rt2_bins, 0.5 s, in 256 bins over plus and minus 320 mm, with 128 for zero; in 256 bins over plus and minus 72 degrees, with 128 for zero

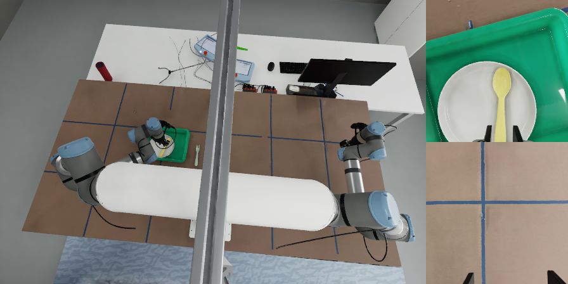R 482 -844 208, 4 -6 -100, 1 -100 6, 87. L 442 386 98, 0 0 -100, -31 -95 0, 31. Camera -144 -1 1610, 39 2 -92, 9 -100 1

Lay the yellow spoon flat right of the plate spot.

0 128 128 128 128 128 128 1 128 128 118 128 128 128 167
